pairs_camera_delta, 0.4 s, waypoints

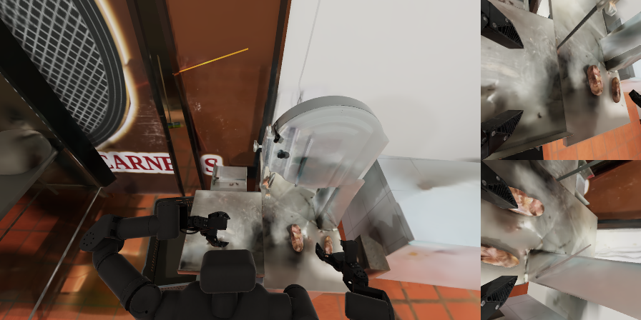R 411 378 963, -7 -24 97, 99 -9 5, 108. L -51 333 965, 60 39 70, -4 89 -46, 102. Camera 1602, 0 -67 -74

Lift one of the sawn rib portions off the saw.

R: position x=+7 y=+18 z=+14 rotation rx=-1.9 ry=+5.8 rz=+8.2 | L: position x=+0 y=+0 z=+0 rotation rx=+0.1 ry=+0.0 rz=+0.0 grip=+1
